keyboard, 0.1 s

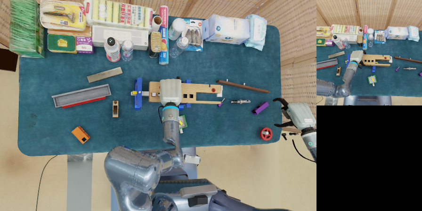R 674 707 1, -38 93 3, -11 -8 99, 98, tips -26 72 139, -34 154 141, -40 78 98, -55 78 85, -68 79 71. L 231 745 84, 51 86 0, 1 0 100, 82, tips -3 81 136, 11 147 149, 17 79 86, 33 80 75, 51 81 70. Camera 948, 20 98 4, 98 -20 0

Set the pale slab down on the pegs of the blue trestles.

R> z6 L> a21 r4 s3 x46
